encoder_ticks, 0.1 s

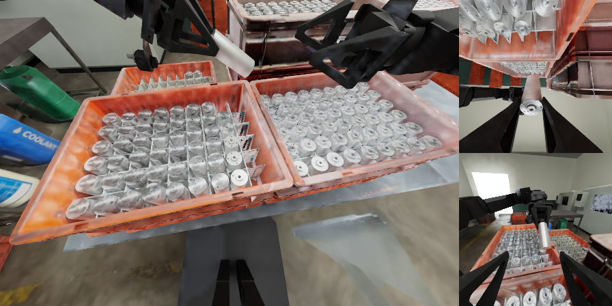R joints -97 61 101 -109 -86 42 -8, 464 -103 355, 1 100 0, 100 -1 1, 84. L joints 108 -49 -101 108 -78 28 34, 494 56 345, 7 -82 -57, 100 8 0, 34. Torso joints 80. Base. Camera 218 25 444, 50 0 -87, 0 -100 0
946,2747,3195,811,1074,2525,1958,84,3281,1494,904,3272,1162,2364,2437,34,80,0,0,2048

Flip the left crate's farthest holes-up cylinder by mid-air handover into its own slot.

946,2747,3195,811,1074,2525,1958,84,3235,1462,926,3281,1127,2391,2344,18,80,0,0,2048
